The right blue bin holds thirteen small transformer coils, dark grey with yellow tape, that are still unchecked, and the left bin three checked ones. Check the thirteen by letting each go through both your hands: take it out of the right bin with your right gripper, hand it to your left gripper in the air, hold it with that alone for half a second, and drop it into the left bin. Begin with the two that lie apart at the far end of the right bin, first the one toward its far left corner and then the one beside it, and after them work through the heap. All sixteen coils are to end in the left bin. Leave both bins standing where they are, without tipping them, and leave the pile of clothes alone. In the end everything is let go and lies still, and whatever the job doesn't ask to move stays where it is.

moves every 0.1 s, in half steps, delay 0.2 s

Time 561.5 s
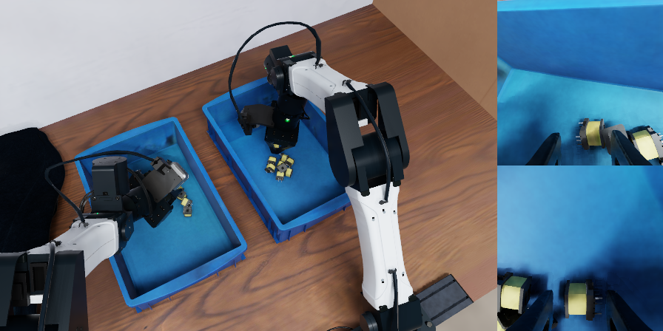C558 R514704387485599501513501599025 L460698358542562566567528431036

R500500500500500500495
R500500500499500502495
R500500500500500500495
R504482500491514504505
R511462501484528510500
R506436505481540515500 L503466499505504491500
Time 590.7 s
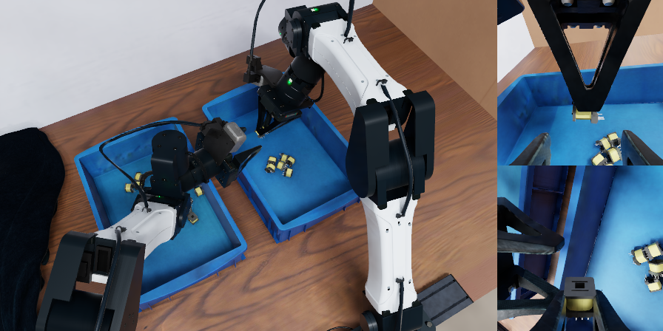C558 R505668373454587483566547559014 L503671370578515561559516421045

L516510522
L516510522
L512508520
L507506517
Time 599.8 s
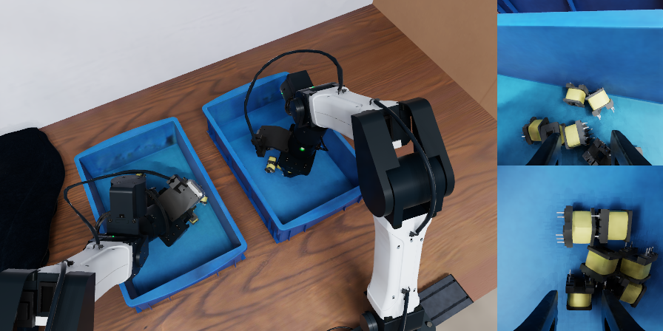C558 R521702370484599505529500596024 L469698349542562566567528431032

R502514501
R502514501
R502514501
R503514499
R502514501
R502510501
R501504503
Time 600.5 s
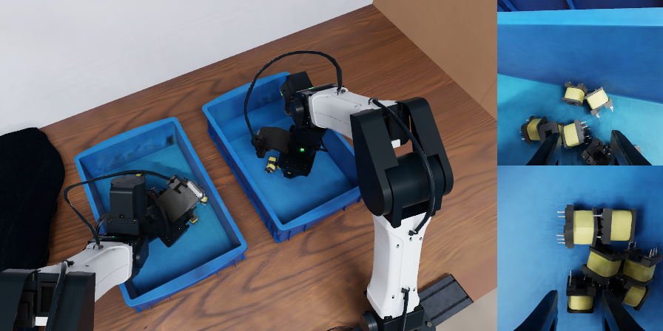C558 R521703370485599504529500596024 L469698348542562566567527431032

R499496506
R499496506
R498498504
hold
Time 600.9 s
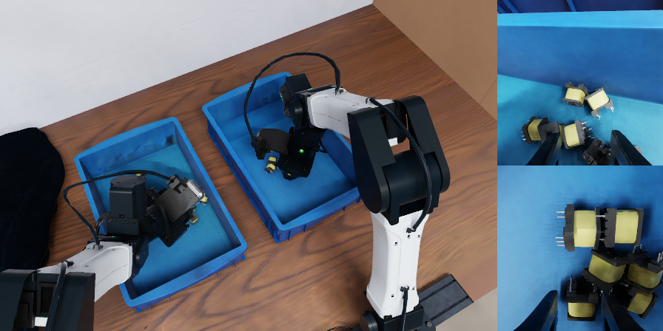C558 R521704370485599503529501596024 L469698349542562566567527431032

hold
R500500500500500500485 L500500500500500500515
R500500500500500500485 L500500500500500500515
R500500500500500500493 L500500500500500500507
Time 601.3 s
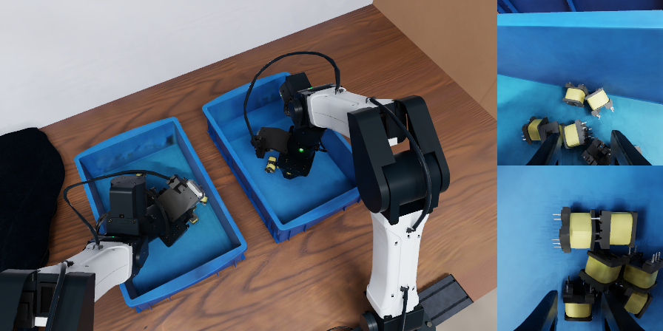C558 R521704370485599504530501595020 L469698349542562566567527431035

hold
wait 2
R504476500492512507506 L501468503505504491500
R508454497482524513500 L500434504511510483500
R500424504478534520500 L513406509516514474500
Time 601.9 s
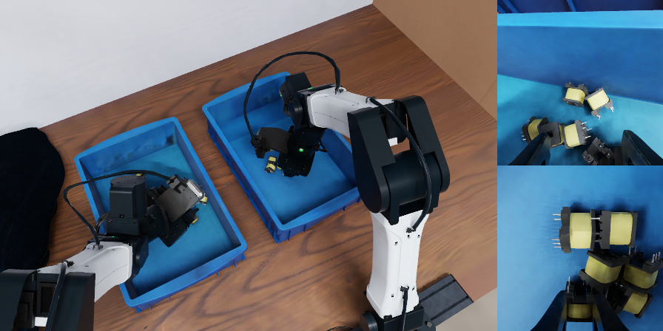C558 R521704370485599502530502595013 L469697348542562566567527431046

R489408512479540523500 L519394515516516470500
R461402514480540526500 L546396524514518469500
R442402512478540525500 L567392537517518468500
R438416511478538525500 L576408544516518470500
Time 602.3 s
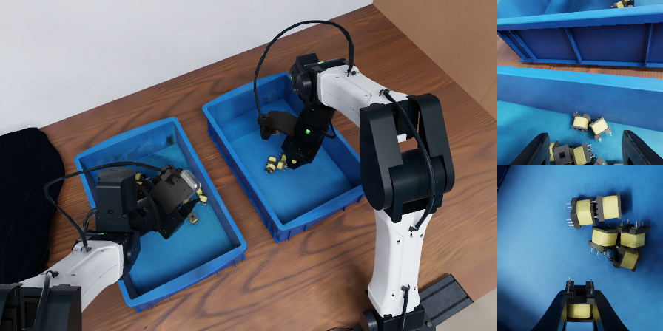C558 R521691369478597492544517588013 L472685349553552567566524429046

R439430509479536523500 L583430543515516472500
R444444503481530519500 L576460540508514475500
R444448500479528518500 L573502542500512478500
R445448501479528518500 L572530549496512478500
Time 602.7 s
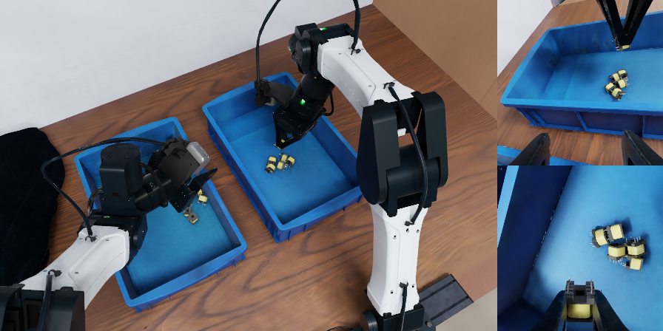C558 R514677372466593487558531575013 L482667356565533568564525427046

R449452503479526518500 L567534548497512480500
R462470500486518513500 L565536548497510480500
R473486500493510510500 L557534546499510481500
R484496496495504504500 L551536540498508483500
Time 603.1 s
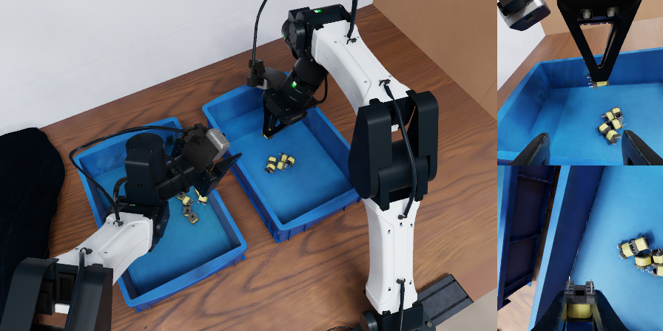C558 R508669373457589484565543563013 L493666363573522565561522424046

R488498496 L542540533496508487500
R490498497 L527538525495504493500
R490498497 L522534523493502496500
R490498497 L522532523
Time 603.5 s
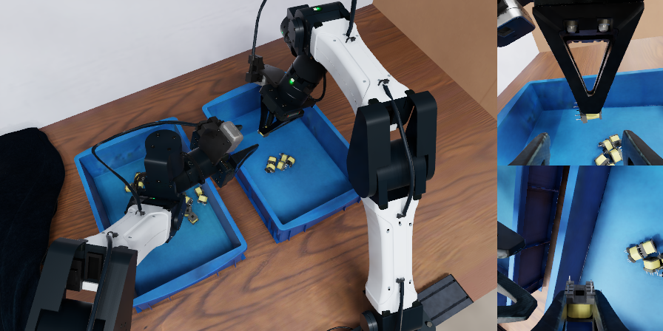C558 R506668373455588483566545560013 L501667368577514562559519422046

R495500497 L524532524
L522540523495500502500
L518544523493498501500
L517544524493498501500
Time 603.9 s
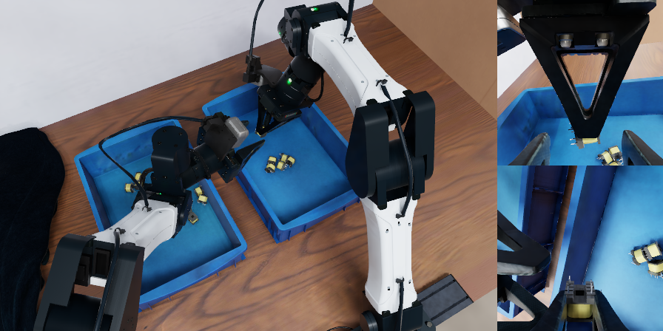C558 R505668373454587483565546560013 L504666370579512561558519421046

L516544526492496503500
L512542524492496503500
L508540520495496502500
L502540517495494502500
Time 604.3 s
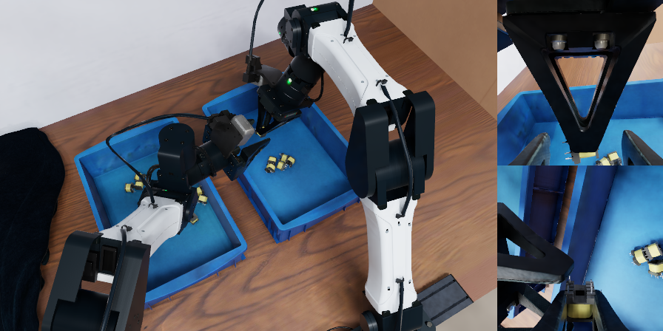C558 R505668373454587483565546560013 L506667371579512560557518420046

L501542516494494503500
L501540516494494503500
L501540516495496502500
L500536513495496502500
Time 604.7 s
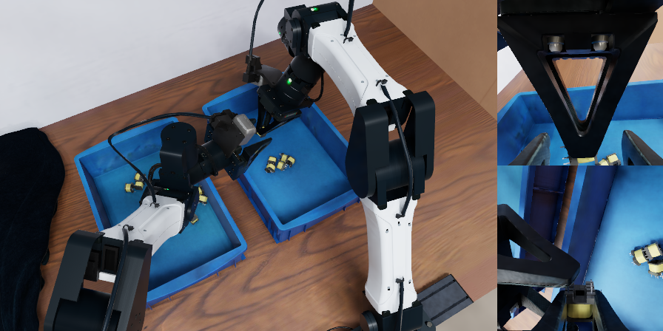C558 R505668373454587483565546560013 L507667371579512559557518420046

L500522509
L500504504
L501494503
L500496500
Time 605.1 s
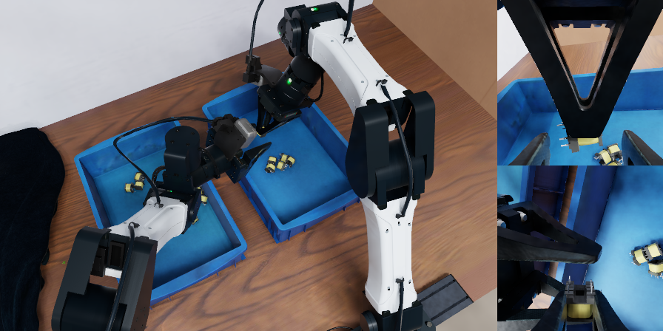C558 R505668373454587483565546560013 L507672373578515560558516420046

hold
hold
L500498500500500500464
L500498500500500500464
L500498500500500500482
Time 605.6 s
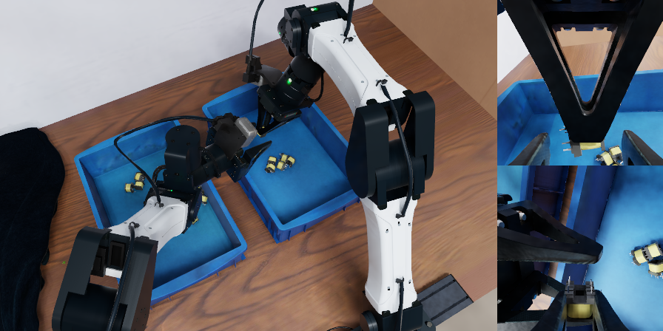C558 R505668373454587483565546560013 L507672373578514561559516421037

L500498500500500500495
L500498500500500500495
L500498500500500500495
L500498500500500500505
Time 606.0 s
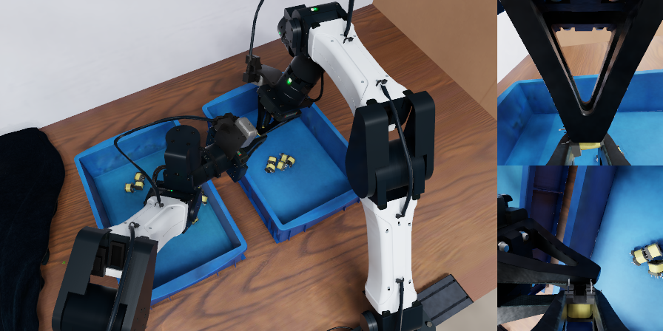C558 R505668373454587483565546560013 L507672373578515561559516421015

hold
hold
hold
hold
hold
L500496500
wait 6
R500498500500500500518
R500498500500500500518 L498498499
R509488505500502500510 L491506500
R516478508 L484514501
R519480516503514495500 L464512483496494507500
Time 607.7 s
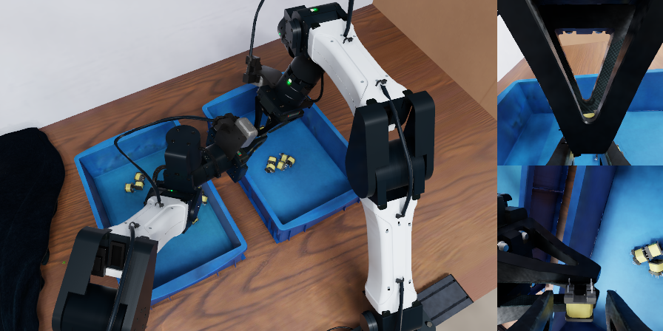C558 R505668372454587482566547559030 L507672373578515561559516421015

R518486530506524488500 L444512464492490516500
R524498533503534481500 L422506450489488521500
R528502533505538478500 L409472453498486521500
R527502530504534479500 L417460461503488520500
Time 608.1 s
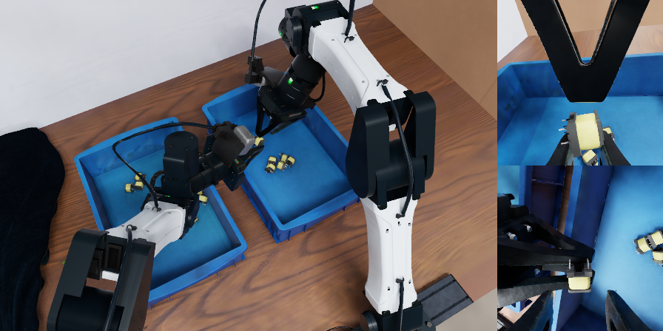C558 R506667371457588481570546555030 L504677369577522560559513420015

R526506523502534479500 L417472459501490519500
R526508523502536479500 L417490457498490521500
R526510520504534479500 L417500457496490521500
R527510518502534479500 L415504460499490520500
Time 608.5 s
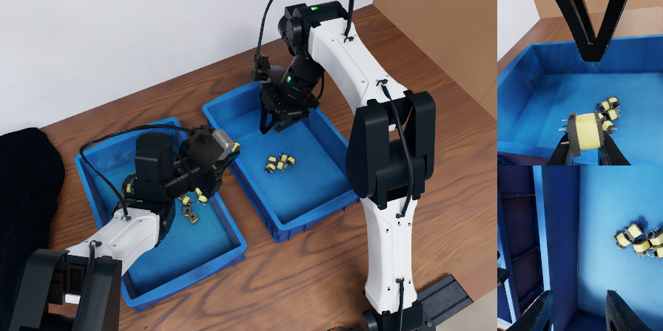C558 R509670375463592487582539542030 L492673363570531564563516424015

R525508517502536479500 L413508459498492521500
R519506519506534480500 L417514461496492521500
R519510516504534479500 L419526465496492521500
R515510515505534478500 L424538469496492521500
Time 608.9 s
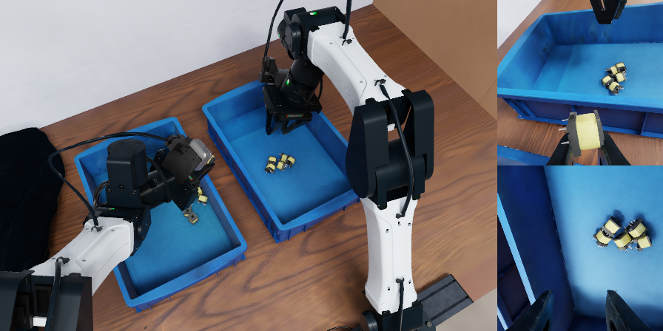C558 R512674377471595490591531528030 L480674357563541566565518426015

R514508516505532478500 L430546470496494521500
R517512515505534478500 L438560472494492520500
R519518516503536477500 L445572476493492521500
R517518515502532479500 L457570478493492519500
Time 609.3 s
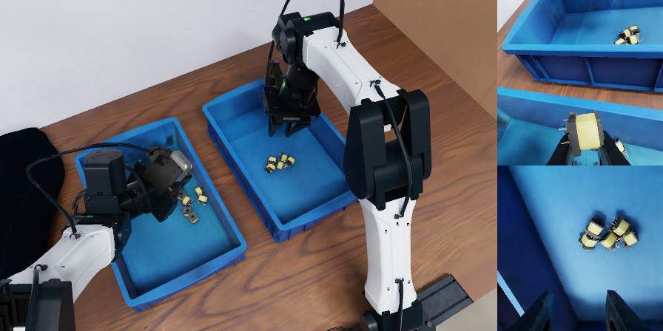C558 R513677378479597493596522514030 L469680354556549567567521429015

R517524515503534477500 L468582483489492521500
R514532516501534476500 L475596483487490520500
R515534515500532478500 L481600484485492519500
R515540515498536474500 L488580480486494513500
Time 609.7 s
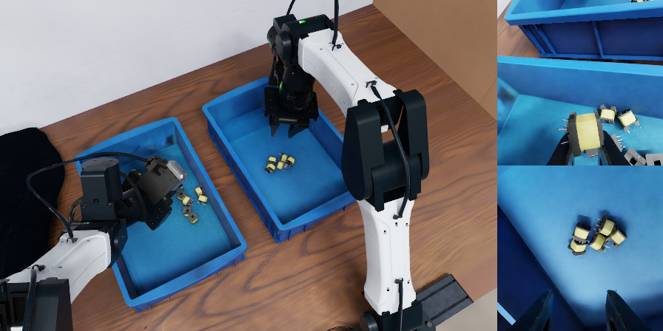C558 R515679379486599496599514499030 L464686353548555568567527431015

R517542515499540472500 L494554481491498509500
R514542516500542470500 L499538481493500505500
R512534520503540472500 L500534482492502503500
R510520523506534476500 L501534480493502501500
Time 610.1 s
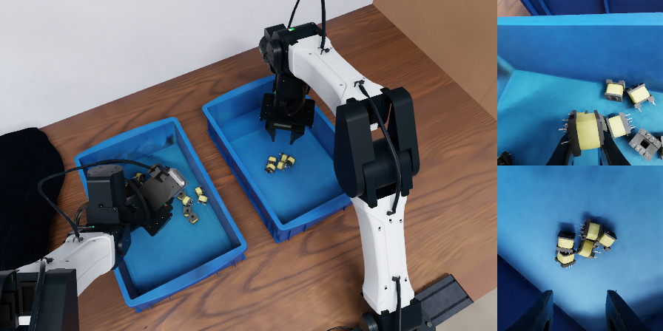C558 R516685379496600493598503483030 L461693353542560569568529433015

R509512522509524482500 L503534481493502501500
R506510523508516489500 L502532483493502501500
R505512521509508491500 L503520490
R504518518506504492500 L503508495
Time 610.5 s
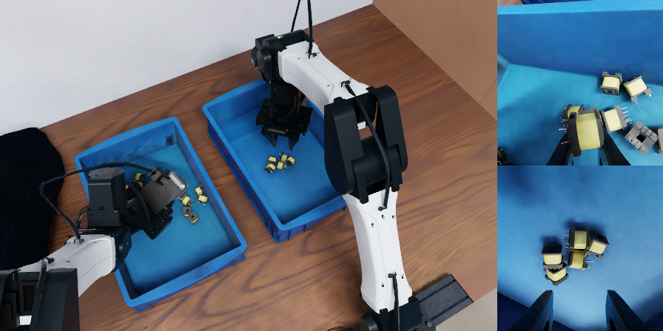C558 R517690379505600491595493469030 L461696351541561567568528432015

R503520515505504494500
R506518510504502493500
R505516507502502492500
R505514507502502492500
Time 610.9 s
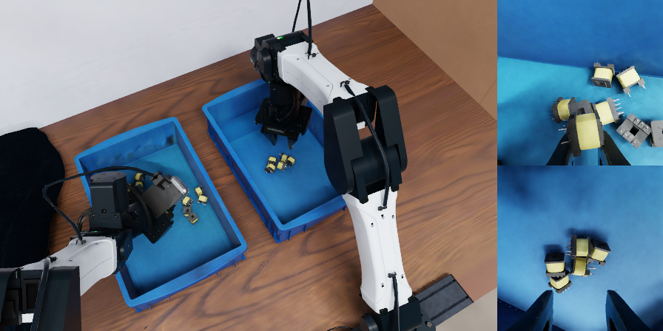C558 R517691381505600494594493467030 L461698350542562566568527432015

R504512509504502493500
R505512507503502495500
R505508507
R505506503
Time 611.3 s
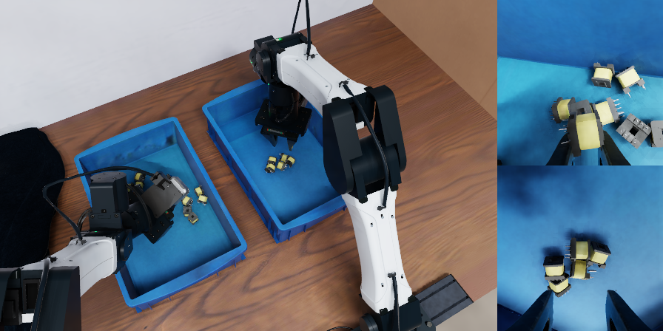C558 R517692381506600494594492466030 L461698350542562566568527432015

R503504504
hold
hold
hold
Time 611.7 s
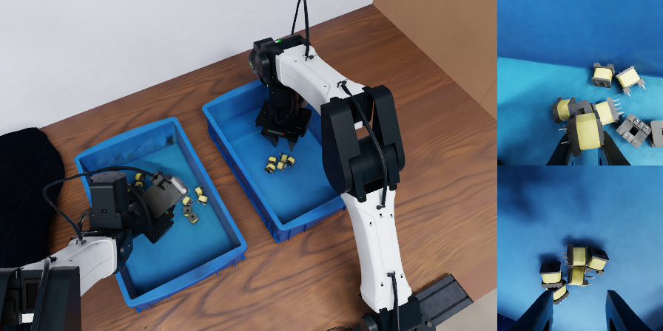C558 R518693381508600494593491466030 L461698350542562566568527432015

hold
R502496496502506505494 L500498500500500500518
R505494491505512512494 L500498500500500500518
R507490481505518516500 L500498500500500500510
R504468479509520522500
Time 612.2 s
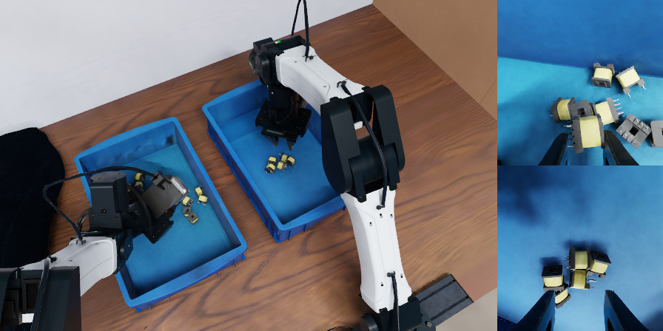C558 R518694382507600495593491465026 L461698350542562566568527432027

R498460486516528531500
R497468485518532534500
R499494481508524524500
R500512482499516515500
